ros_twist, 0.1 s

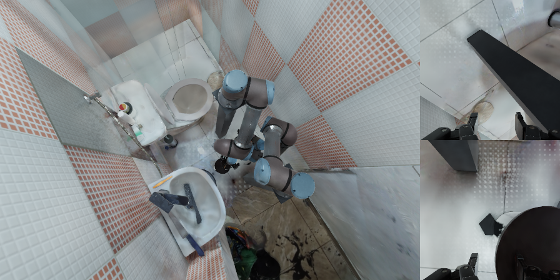R 117 29 316, 0 1 -100, 100 5 0, 50. L -100 -153 494, 7 -67 -73, 80 -40 45, 50. Camera 332 32 2267, -8 -14 -99, -86 51 0

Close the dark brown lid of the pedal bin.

right_twist: {linear: {x: -0.006, y: -0.001, z: -0.028}, angular: {x: 0.00, y: 0.00, z: 0.00}}
right_gripper: {position: 0.050}
left_twist: {linear: {x: 0.000, y: 0.000, z: 0.000}, angular: {x: 0.00, y: 0.00, z: 0.00}}
left_gripper: {position: 0.050}
